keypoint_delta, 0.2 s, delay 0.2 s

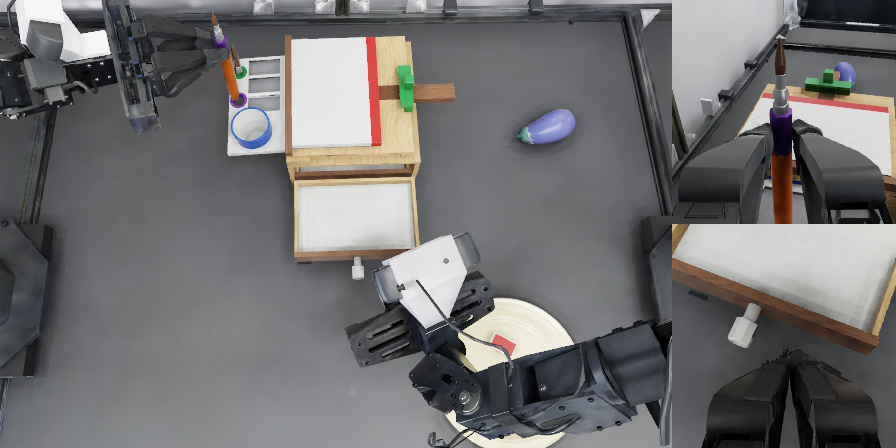R 54 601 127, -29 69 66, 92 1 39, 0. L -133 482 347, 95 9 29, 29 1 -96, 11. Camera 679, -1 95 30, 100 1 0

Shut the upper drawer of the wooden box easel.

R504510545497497502505496506 L500500500497500510503500490
